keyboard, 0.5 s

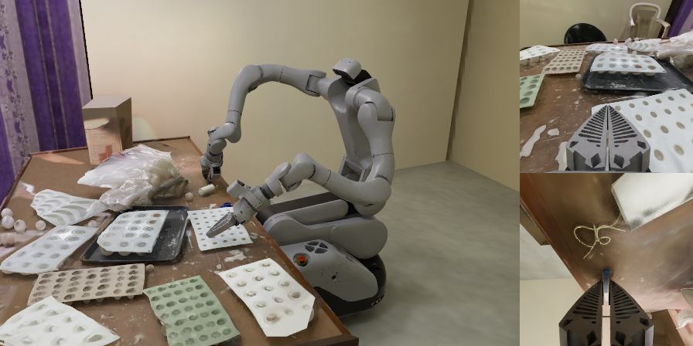R -249 782 2088, -21 74 64, -95 1 -32, 13. L -172 749 1432, -79 62 -6, -8 0 100, 0. Camera 802, 0 34 94, 100 0 0

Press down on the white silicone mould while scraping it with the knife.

R> d31 r31 s34 i1 q14 l2 x13 L> a2 f11 w1
